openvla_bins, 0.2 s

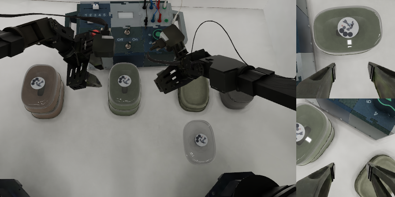R 59 -68 722, -33 -2 95, 80 -54 27, 47. L -137 -63 713, 39 39 83, -3 91 -41, 48. Camera 767, 8 -39 -92

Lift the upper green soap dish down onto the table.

121 128 127 134 112 103 179 128 128 128 128 128 128 185
